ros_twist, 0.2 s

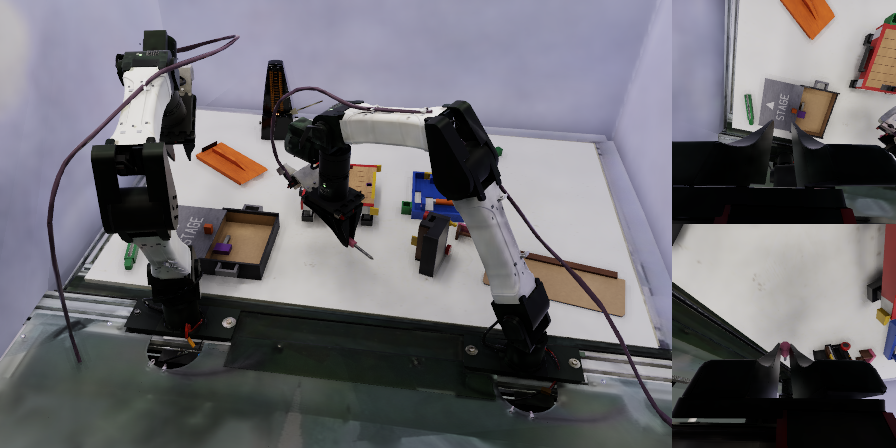R 194 31 82, 2 4 -100, 85 -53 0, 13. L 233 359 225, 56 11 -82, 20 -98 0, 27. Camera -714 -79 863, 77 11 -63, 14 -99 0

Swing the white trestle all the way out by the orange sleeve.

right_twist: {linear: {x: 0.108, y: -0.052, z: 0.084}, angular: {x: 0.25, y: -0.09, z: -0.69}}
right_gripper: {position: 0.000}
left_twist: {linear: {x: 0.000, y: 0.000, z: 0.000}, angular: {x: 0.00, y: 0.00, z: 0.00}}
left_gripper: {position: 0.027}
